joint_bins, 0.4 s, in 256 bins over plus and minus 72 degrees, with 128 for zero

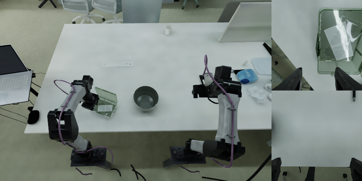R joints -13 75 90 -80 -6 -12, 272 -356 306, 44 1 -90, 0 -100 -1, 90. L joints -3 93 71 -70 5 -71, 273 283 135, -4 -8 -100, 93 -38 -1, 40. Camera -136 24 1013, 52 -1 -86, -2 -100 0

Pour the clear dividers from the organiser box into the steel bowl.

128 128 128 128 128 128 255 143 146 121 142 140 146 115
